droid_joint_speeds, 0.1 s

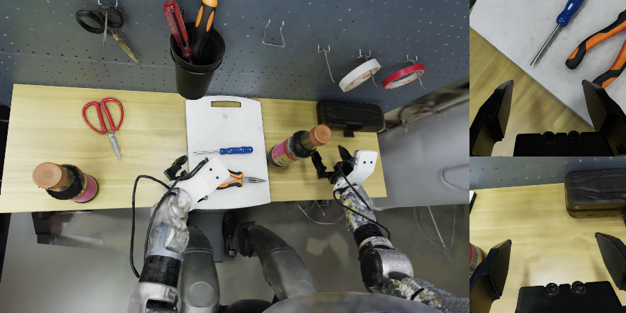R joints -29 -17 -13 62 10 -23 23, 316 -231 62, 89 10 -44, 9 -99 -5, 83. L joints -12 22 -13 9 18 15 -25, 260 123 65, 59 -33 -74, -71 -64 -28, 68. Camera 152 201 716, 21 -25 -95, -3 -97 25

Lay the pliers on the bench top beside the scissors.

[0.00, 0.00, 0.00, 0.00, 0.00, 0.00, 0.00, 0.00, -0.55, 0.02, -0.64, -0.09, 0.37, 0.61, -0.66, 0.20]
